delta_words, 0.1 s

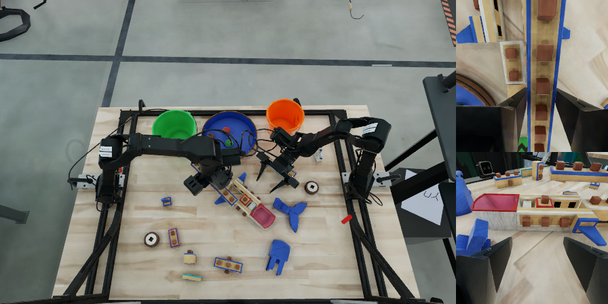R 126 975 326, -63 42 -65, -72 -3 69, 62. L -78 930 336, 0 100 0, -72 0 -69, 31. Camera 1021, -1 90 43, 100 2 0

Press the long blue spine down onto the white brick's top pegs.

R right 0 tipaway 0 open 1 L right 36 up 1 near 10 ccw 2 close 16
